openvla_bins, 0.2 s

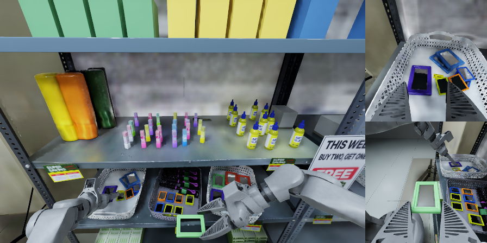R 72 369 533, -77 58 27, -3 -45 89, 74. L -393 385 771, -10 30 95, 99 -6 13, 95. Base. Camera 749, 0 -89 -45

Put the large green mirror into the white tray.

129 129 129 128 128 127 133 128 128 128 128 128 128 204 128 128 128
